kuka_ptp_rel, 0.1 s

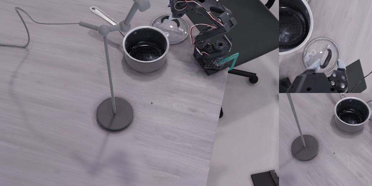R joints 69 -37 33 72 -34, 56 -175 108, 13 -35 -93, -33 -90 29, 38. Camera 529 541 990, -23 -46 -86, -90 44 0

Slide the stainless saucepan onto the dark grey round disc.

PTP_REL {A1 -1.10, A2 1.50, A3 -1.45, A4 1.19, A5 6.96}
